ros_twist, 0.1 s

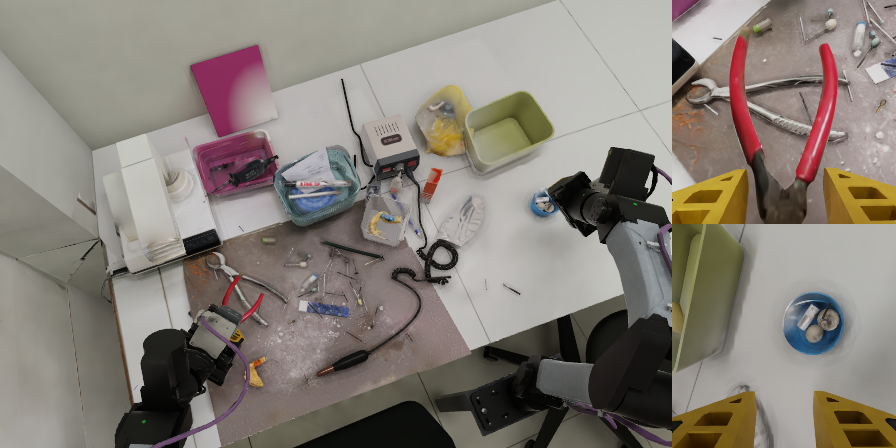R 298 -532 137, 50 -24 -83, -85 -35 -40, 24. L 302 158 104, 56 -49 -66, -75 -65 -16, 34. Camera 90 23 959, 36 -14 -92, -36 -93 0

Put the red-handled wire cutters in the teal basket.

right_twist: {linear: {x: 0.000, y: 0.000, z: 0.000}, angular: {x: 0.00, y: 0.00, z: 0.00}}
right_gripper: {position: 0.024}
left_twist: {linear: {x: 0.077, y: -0.122, z: 0.020}, angular: {x: -0.05, y: 0.09, z: -0.14}}
left_gripper: {position: 0.000}
